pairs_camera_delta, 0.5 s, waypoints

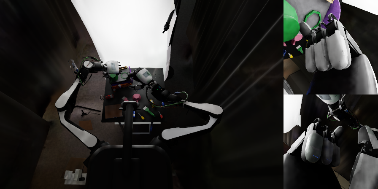R -79 -76 1007, -96 27 12, 29 95 13, 32, tips 36 100 70, 38 43 76, 23 74 6, 39 72 -7, 54 70 -19. L -216 -146 1204, 10 67 73, 95 -29 14, 43, tips 35 -108 75, 35 -39 79, 19 -74 13, 34 -73 -1, 48 -73 -14. Camera 1163, -1 -46 -89

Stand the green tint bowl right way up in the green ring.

R: position x=+0 y=-1 z=-1 rotation rx=-0.4 ry=+0.0 rz=-0.3 grip=+7 thumb thumb_x=+0 thumb_y=-1 thumb_z=+0 index index_x=+0 index_y=+1 index_z=+0 | L: position x=+28 y=+17 z=-59 rotation rx=-16.0 ry=+18.2 rz=-28.4 grip=-43
